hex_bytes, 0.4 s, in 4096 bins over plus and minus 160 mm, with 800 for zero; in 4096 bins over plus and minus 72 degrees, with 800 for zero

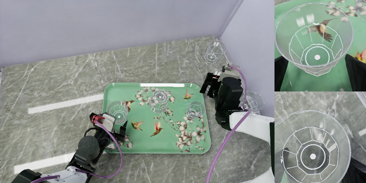R 351 697 362, 23 43 88, 97 -1 -25, 76. L -80 690 203, 41 19 89, 91 1 -42, 85. Camera 743, 1 91 42, 100 -1 0

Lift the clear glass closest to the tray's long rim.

8D66965948376C7A649899727ED66483080B80B002
